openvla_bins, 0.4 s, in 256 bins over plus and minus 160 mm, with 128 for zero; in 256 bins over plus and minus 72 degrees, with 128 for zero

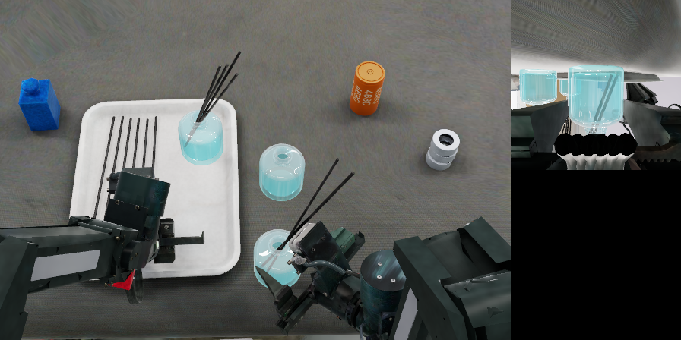R 33 118 918, -72 -39 57, -66 64 -40, 68. L -154 101 966, -2 4 100, -100 3 -2, 13. Camera 879, 0 -55 -83

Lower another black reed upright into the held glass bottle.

128 128 128 128 128 128 159 128 128 128 129 128 128 0
